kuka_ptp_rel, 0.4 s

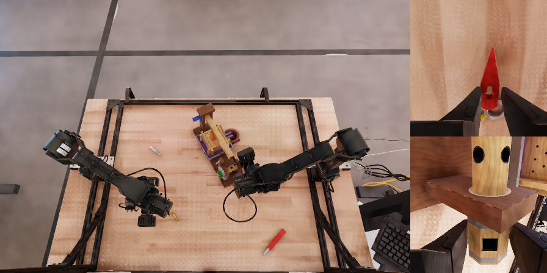R joints 16 100 53 -37 44 -14, 37 -143 78, 65 27 -71, 63 34 70, 32. L joints -27 96 54 -48 1 152, -127 221 46, 0 0 -100, 100 1 0, 16. Camera -298 5 1043, 43 1 -90, 1 -100 -1

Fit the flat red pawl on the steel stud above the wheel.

R: GRIP(19.4)
L: PTP_REL {A1 8.66, A2 9.34, A3 12.19, A4 -3.23, A5 0.98, A6 -11.34}
L: GRIP(0.0)
